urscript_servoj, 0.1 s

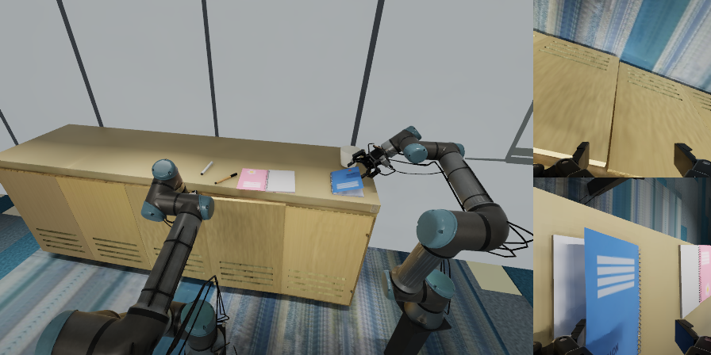R joints 75 -104 92 -81 -45 4, 459 -266 76, 22 67 -71, 22 67 71, 88. L joints 72 -127 111 -103 -82 -17, 372 531 31, 51 -2 -86, -1 100 -2, 88. Camera -566 325 719, 84 -13 -52, -15 -99 1
servoj([1.3100, -1.8143, 1.5988, -1.4073, -0.7911, 0.0739]) # right
rq_move(0) # right
servoj([1.2580, -2.2218, 1.9383, -1.8061, -1.4326, -0.2906]) # left
rq_move(0) # left

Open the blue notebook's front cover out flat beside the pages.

servoj([1.3247, -1.7998, 1.5506, -1.3873, -0.7934, 0.0942]) # right
